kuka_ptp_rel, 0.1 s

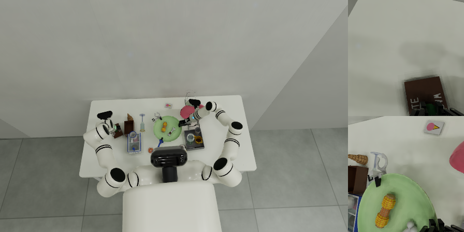R joints 54 87 46 45 -67 59 -3, 421 -95 114, 7 56 -82, 15 -82 -55, 5. L joints -68 -83 33 -43 16 -17 -2, 471 372 34, 34 7 -94, 20 -98 0, 19. Camera -187 -10 1438, 46 -3 -89, -9 -100 -1

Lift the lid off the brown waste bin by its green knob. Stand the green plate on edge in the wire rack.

R: GRIP(0.0)
L: PTP_REL {A1 -0.05, A2 0.03, A3 0.07, A4 -0.11, A5 -0.01, A6 0.10, A7 -0.09}
L: GRIP(31.6)
